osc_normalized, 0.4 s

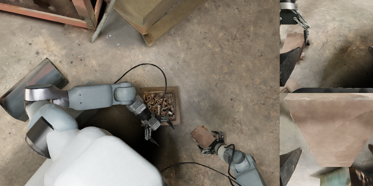R 349 -240 45, 8 49 -86, -99 13 -2, 101. L 218 -77 188, -11 -91 -39, -99 12 -2, 101. Camera 130 13 1455, 14 11 -98, 63 -78 0

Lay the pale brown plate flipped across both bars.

[-0.020, -0.085, 0.213, 0.000, -0.003, 0.000, -1.00, 0.000, 0.000, 0.000, 0.000, 0.000, 0.000, -1.00]
